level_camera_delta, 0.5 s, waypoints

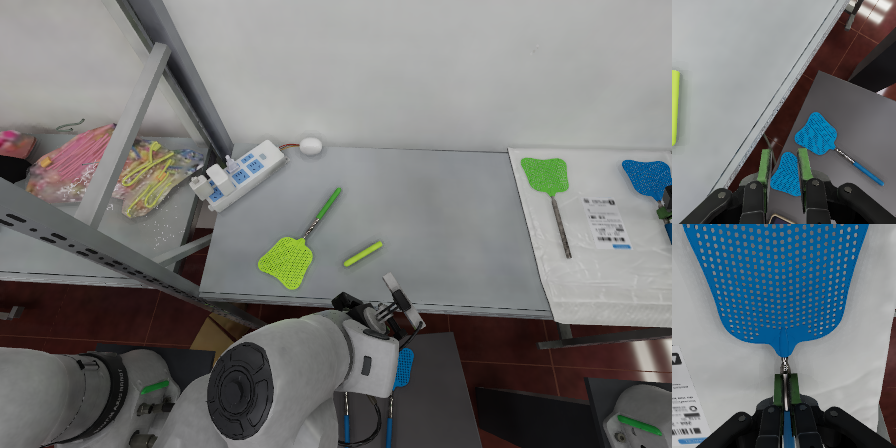R 713 631 309, -1 100 -6, 100 0 -7, 8. L 55 580 69, 42 87 26, 53 0 -85, 27. Camera 654, -3 91 42, 100 3 0

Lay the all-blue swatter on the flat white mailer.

R501500500499500500519 L499500500500500500499
